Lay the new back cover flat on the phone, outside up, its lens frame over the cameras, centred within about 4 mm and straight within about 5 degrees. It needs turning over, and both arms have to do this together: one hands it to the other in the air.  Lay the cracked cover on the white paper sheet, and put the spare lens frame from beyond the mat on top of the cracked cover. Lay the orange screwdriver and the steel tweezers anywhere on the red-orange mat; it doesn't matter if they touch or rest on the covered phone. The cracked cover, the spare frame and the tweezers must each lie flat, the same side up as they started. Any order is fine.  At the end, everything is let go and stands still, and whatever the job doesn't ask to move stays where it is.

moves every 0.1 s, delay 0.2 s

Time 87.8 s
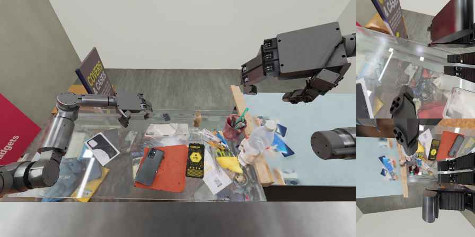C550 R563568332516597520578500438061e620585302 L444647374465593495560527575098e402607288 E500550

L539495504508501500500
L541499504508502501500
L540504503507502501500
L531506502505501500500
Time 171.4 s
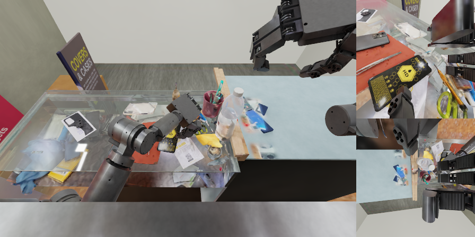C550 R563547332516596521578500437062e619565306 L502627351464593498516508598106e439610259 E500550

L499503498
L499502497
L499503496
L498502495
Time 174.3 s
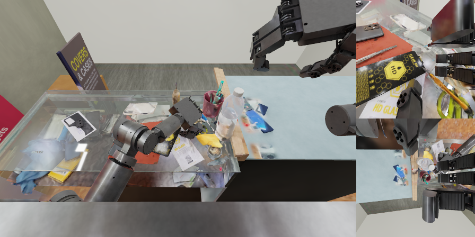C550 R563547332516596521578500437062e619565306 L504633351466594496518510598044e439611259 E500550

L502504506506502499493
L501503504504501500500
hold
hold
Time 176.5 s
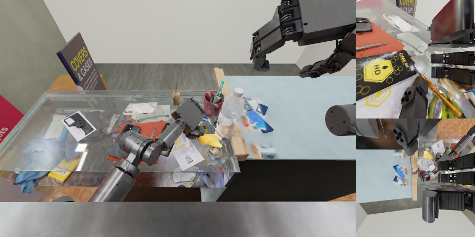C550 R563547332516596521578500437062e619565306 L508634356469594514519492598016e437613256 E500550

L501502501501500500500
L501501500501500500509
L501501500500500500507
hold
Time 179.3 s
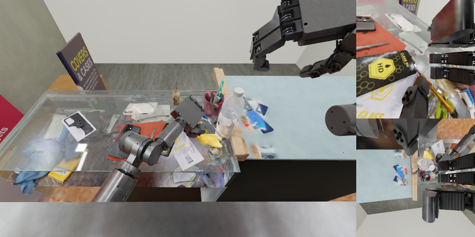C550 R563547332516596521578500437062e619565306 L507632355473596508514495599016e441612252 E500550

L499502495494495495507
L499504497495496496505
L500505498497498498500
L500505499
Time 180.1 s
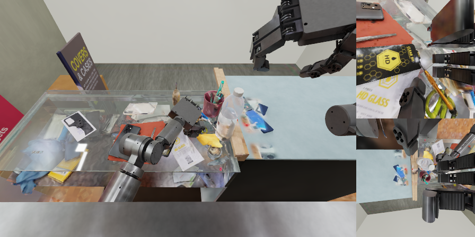C550 R563547332516596521578500437062e619565306 L507634353482598495505506600030e447608247 E500550

L501503504504501499500
L501502504505501499494
L500503503504501500500
L501503502504501500500
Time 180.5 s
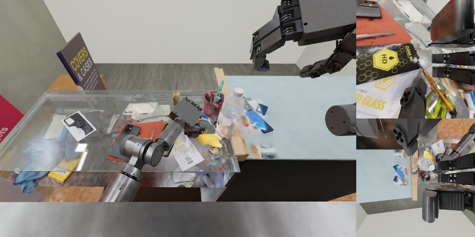C550 R563547332516596521578500437062e619565306 L508635353483598499506502600024e446609247 E500550

L501503502504501500500
L501502502504500499492
L501502501504500499492
L500502501504501500500
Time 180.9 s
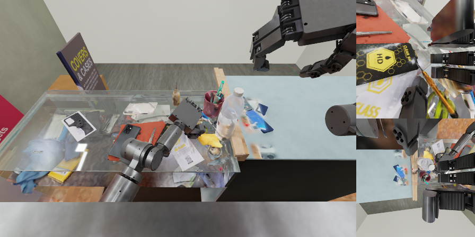C550 R563547332516596521578500437062e619565306 L508635355483598506507495600017e443611247 E500550

L500503500503501500500
L501501500502500499495
L501501501501500500495
L501501501500500500507
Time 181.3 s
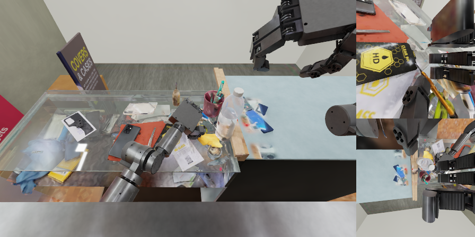C550 R563547332516596521578500437062e619565306 L508636355483598512508489599010e442612247 E500550

L500501500500500500507
hold
hold
hold
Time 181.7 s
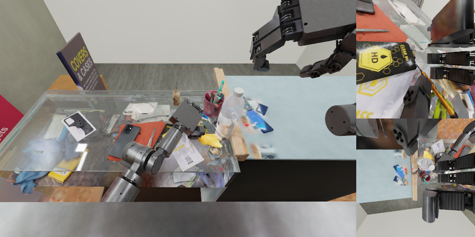C550 R563547332516596521578500437062e619565306 L509636355483598513508489599007e442612247 E500550

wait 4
L500499500
L500497500
L500496500
L500494500
L500492500
L500491500
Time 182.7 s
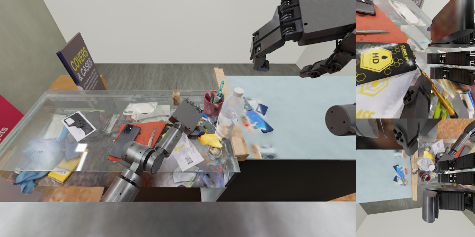C550 R563547332516596521578500437062e619565306 L508635355483598512507489599007e442612247 E500550

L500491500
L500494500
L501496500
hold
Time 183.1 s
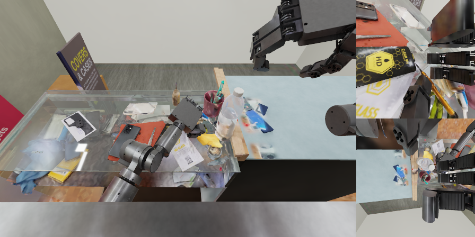C550 R563547332516596521578500437062e619565306 L508632355483598511507490599007e442612247 E500550

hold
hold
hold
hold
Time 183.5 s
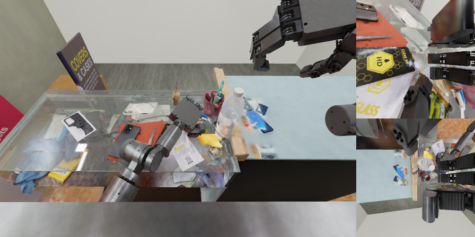C550 R563547332516596521578500437062e619565306 L508632355483598511507490599006e442612247 E500550

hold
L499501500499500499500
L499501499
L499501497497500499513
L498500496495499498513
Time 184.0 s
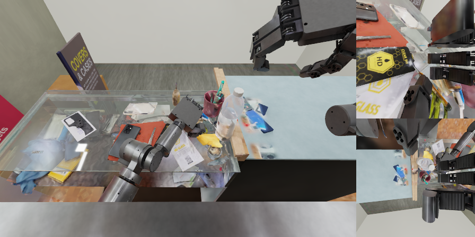C550 R563547332516596521578500437062e619565306 L508631355484598511507490599006e442612247 E500550

L497500496494499497516
L498500496494499496513
L498502496495499497512
L498502496496500498508
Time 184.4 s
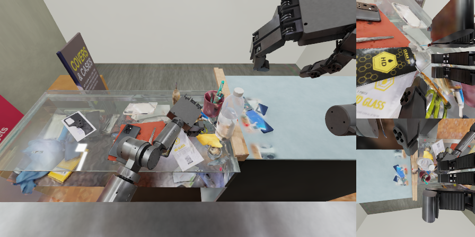C550 R563547332516596521578500437062e619565306 L507631353486599505506496600025e443611247 E500550

L499503498497500499500
L500503499e503499497
L500503499e503499496
L500502499
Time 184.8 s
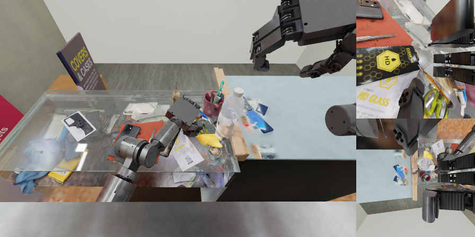C550 R563547332516596521578500437062e619565306 L507632352488599500506501600034e443611247 E500550

hold
hold
hold
hold
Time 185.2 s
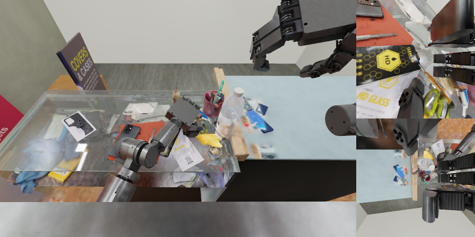C550 R563547332516596521578500437062e619565306 L507632352489599499506502600034e444611246 E500550

L500501501501500499500
L500502501
L501503502504501500500
L501504503506501500500
L500505503505500500500
L501506502504500499500
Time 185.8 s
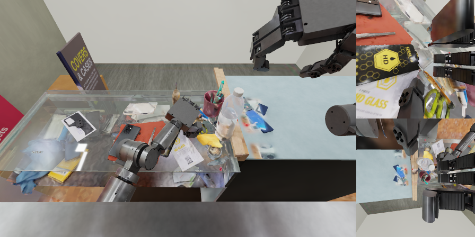C550 R563547332516596521578500437062e619565306 L507633353489599503506498600034e442612246 E500550

L501506501503501499500
L500504501
L499503500
L500503500
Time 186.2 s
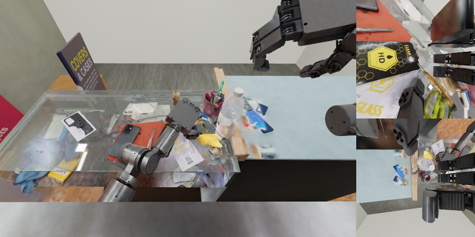C550 R563547332516596521578500437062e619565306 L507635353490599508507492600034e440614246 E500550

L500502500
hold
hold
hold
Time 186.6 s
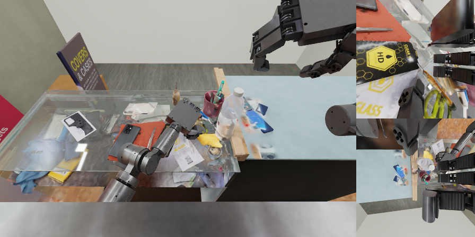C550 R563547332516596521578500437062e619565306 L508634354491599509507492599034e439614246 E500550

L501503502501500500492
L502504504502500500492
L502504504502500500496
L501503504
L501502503502500500500
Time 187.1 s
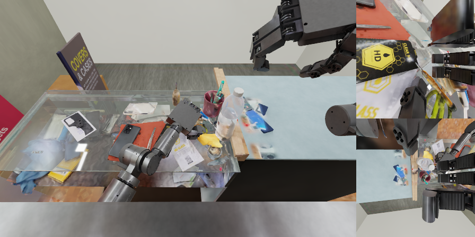C550 R563547332516596521578500437062e619565306 L508635354491599510507491599026e439614247 E500550

L501502502503500500500
L501501502503500500492
L501501501503500500492
L501501501
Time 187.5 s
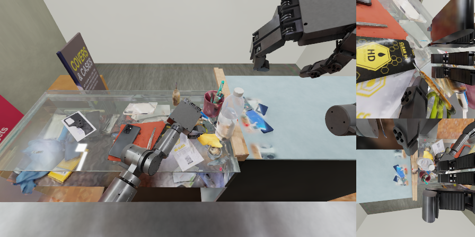C550 R563547332516596521578500437062e619565306 L509636356491599513507487599021e439614247 E500550

hold
L500501501501500500496
L501501501
hold
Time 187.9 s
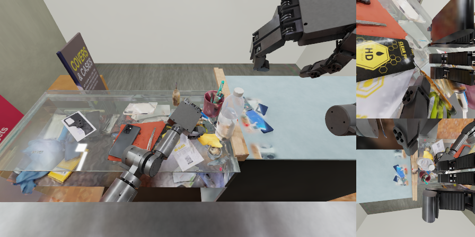C550 R563547332516596521578500437062e619565306 L509636356491598516507484599012e439614247 E500550

L500501500500501500505
hold
L500501500501500500505
L500500500500500500506
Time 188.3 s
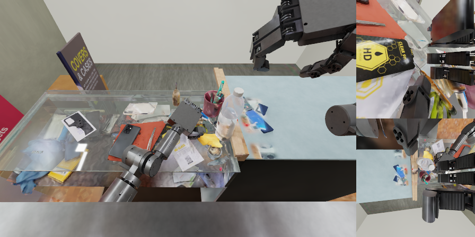C550 R563547332516596521578500437062e619565306 L509636356491598517508484598008e438615248 E500550

L500501500500500500506
hold
hold
hold
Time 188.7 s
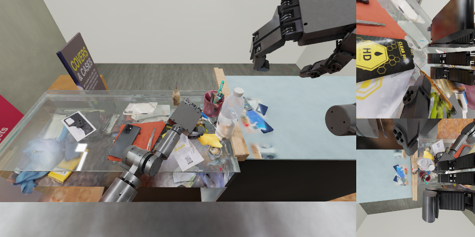C550 R563547332516596521578500437062e619565306 L509636357491598518507483598008e438615248 E500550

hold
L500500500
L500499500
L500497500
L500496500
L500495500
L500492500
L500492500
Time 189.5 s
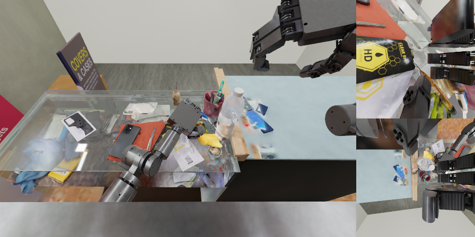C550 R563547332516596521578500437062e619565306 L509636357491598517507483598008e438615248 E500550

L500493500
L500495500
L500497500
hold
